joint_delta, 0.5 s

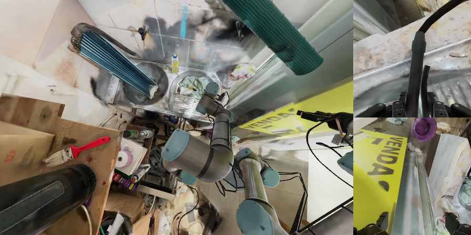R joints 46 -126 111 -95 -71 -40, 375 -311 408, 46 0 -89, 1 100 1, 88. L joints 62 -70 115 -146 -101 -89, 543 57 45, 7 -25 -97, -86 47 -18, 37. Camera 249 330 975, 15 1 -99, 3 -100 -1

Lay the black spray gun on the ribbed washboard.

L551546362896549372463
